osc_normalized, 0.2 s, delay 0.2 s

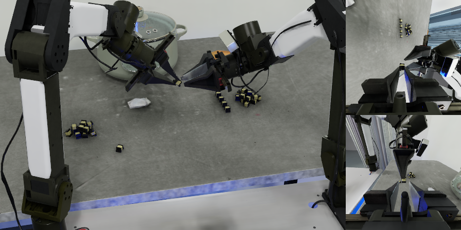R 305 -31 158, -2 97 -23, 100 3 1, 27. L 300 2 165, 2 -74 -67, 2 -67 75, 12. Camera -756 208 748, 83 -16 -53, -19 -98 0

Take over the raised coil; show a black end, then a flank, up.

[-0.004, -0.029, 0.007, 0.030, -0.211, -0.012, 0.38, 0.000, 0.027, -0.024, 0.187, 0.013, -0.001, 1.00]
